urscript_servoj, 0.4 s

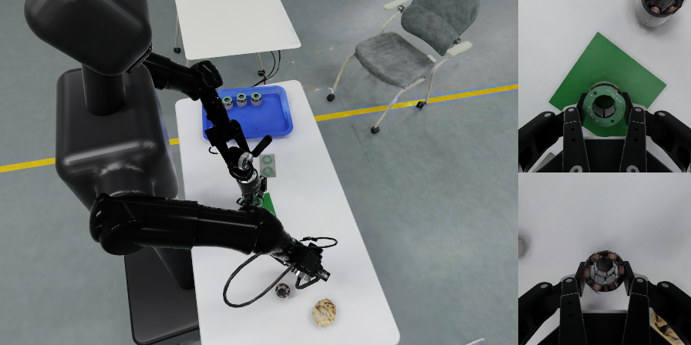R joints 71 -9 -74 43 -48 -4 25, 410 -251 71, 26 24 -94, 67 -74 0, 47. L joints -56 -10 18 -55 -94 33 -18, 307 16 31, 16 -20 -97, -80 -60 0, 46. Camera 169 -536 1146, 14 52 -84, 97 -25 0
servoj([1.2409, -0.1553, -1.2977, 0.7487, -0.8370, -0.0721, 0.4408]) # right
rq_move(118) # right
servoj([-0.9846, -0.1671, 0.3120, -0.9623, -1.6329, 0.5805, -0.3195]) # left
rq_move(120) # left

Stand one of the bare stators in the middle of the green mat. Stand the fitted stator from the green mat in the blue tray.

servoj([1.4193, -0.1056, -1.2896, 1.0609, -0.8373, -0.1275, 0.2829]) # right
rq_move(147) # right
servoj([-1.0518, 0.2022, 0.3398, -1.3733, -1.6002, 0.5380, -0.3505]) # left
rq_move(150) # left
